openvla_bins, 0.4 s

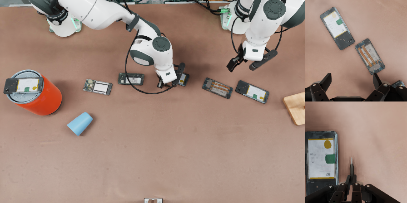R 64 -97 1121, 9 37 93, -38 87 -31, 10. L 404 -169 984, 5 37 93, -83 53 -17, 89. Camera 1047, -2 -33 -94

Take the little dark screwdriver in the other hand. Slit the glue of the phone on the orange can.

128 128 128 128 128 128 73 128 128 128 128 128 128 255
